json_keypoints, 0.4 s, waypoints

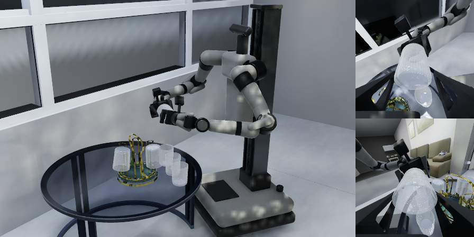R 397 -26 271, 0 100 -1, 98 0 -19, 77. L 396 40 271, 6 -98 -20, -96 0 -27, 88. Camera 948 1706 901, -32 -88 -34, -94 34 0
{"right": {"points": [397.3, -145.7, 271.8, 349.6, -25.7, 280.2, 444.8, -25.7, 261.9]}, "left": {"points": [388.9, 157.1, 295.1, 343.5, 39.6, 257.0, 447.7, 39.8, 285.7]}}

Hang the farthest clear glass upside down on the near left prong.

{"right": {"points": [397.1, -145.7, 272.0, 369.7, -25.8, 276.6, 423.8, -25.6, 266.2]}, "left": {"points": [390.2, 156.8, 296.7, 372.7, 39.2, 266.4, 421.8, 39.4, 280.1]}}
